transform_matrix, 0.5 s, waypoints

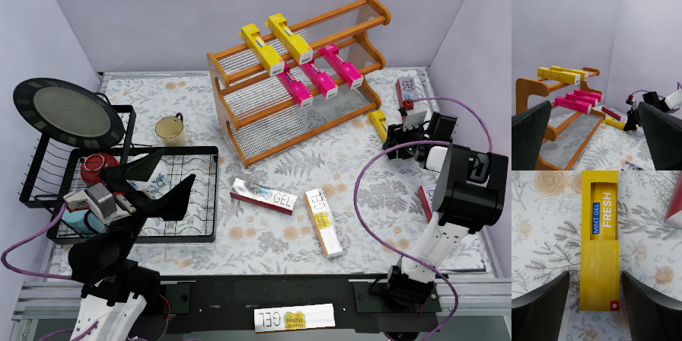R 438 -374 28, 78 25 -57, 29 -96 -3, 56. L 168 187 362, 64 -51 58, -69 -71 13, 91. Camera -183 23 941, 50 1 -86, -1 -100 -2
right matrix: 0.557 0.287 0.779 0.438 0.145 -0.958 0.249 -0.374 0.818 -0.026 -0.575 0.028; gripper: 0.056
left matrix: -0.346 -0.688 0.638 0.168 0.482 -0.714 -0.508 0.187 0.805 0.131 0.579 0.362; gripper: 0.091

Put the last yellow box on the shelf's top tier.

right matrix: 0.540 0.279 0.794 0.443 0.148 -0.960 0.237 -0.378 0.829 -0.011 -0.560 0.022
left matrix: -0.347 -0.688 0.638 0.168 0.482 -0.714 -0.508 0.187 0.805 0.131 0.579 0.362
